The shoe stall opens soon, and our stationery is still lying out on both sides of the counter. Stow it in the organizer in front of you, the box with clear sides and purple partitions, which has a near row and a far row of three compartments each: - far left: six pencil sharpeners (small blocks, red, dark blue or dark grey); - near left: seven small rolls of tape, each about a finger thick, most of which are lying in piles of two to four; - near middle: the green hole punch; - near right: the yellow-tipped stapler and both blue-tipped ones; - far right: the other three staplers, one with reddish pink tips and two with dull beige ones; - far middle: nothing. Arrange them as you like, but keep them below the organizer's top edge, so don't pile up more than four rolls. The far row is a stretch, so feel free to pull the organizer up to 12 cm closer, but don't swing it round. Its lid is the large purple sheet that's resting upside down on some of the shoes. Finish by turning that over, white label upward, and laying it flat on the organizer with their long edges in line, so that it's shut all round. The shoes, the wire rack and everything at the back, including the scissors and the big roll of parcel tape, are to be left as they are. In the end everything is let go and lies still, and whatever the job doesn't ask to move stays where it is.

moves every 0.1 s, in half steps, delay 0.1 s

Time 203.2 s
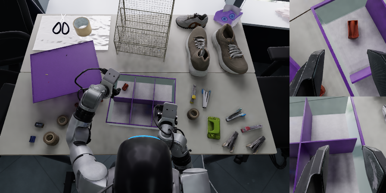C566 R527694323520548585597502476036e536694257 L464695346527579556586507449046e438667286

R558498484499512504507 L467490468509498497511e460506462
R566500481497514506507 L458494462506496499511e453504453
R577504477495514505500 L452498451507498497506
R558500484497510504500 L473494467507500495500
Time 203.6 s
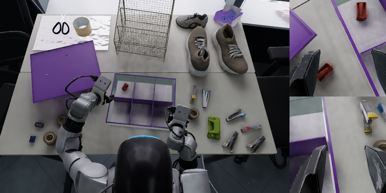C566 R537694321525550583595503469042e539694253 L457694340526577558586509451056e431669279

R558502482497512504507 L467492470509498495511
R565502479497514506507 L461494467509496495511
R580504473497516506500 L447496456509496497507
R558502480499510506500e537490476 L464490471509498497500e467488445
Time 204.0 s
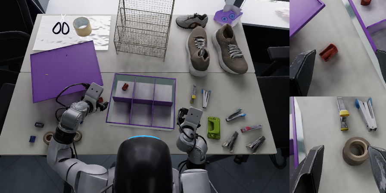C566 R548695317531553579592504461048e543693250 L450695333526575561587509452067e425669270

R558502480499512506506e539488472 L462490471509496497508e471482444
R565500479499514506506 L459494466507496495507
R578504473497518508500 L446498458505494495500
R558502480499514506500 L462490473507496497500
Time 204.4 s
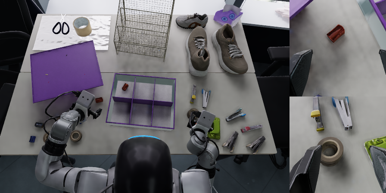C566 R561696312536555575588506453053e550691245 L442695325526573563589508455074e420667258

R561502476497514506500 L458488474506494499500
R570502472493516505500 L449492469504490499500
R581502466491520506500 L434498460500488500500
R559502474495516505500 L450492475504492501500
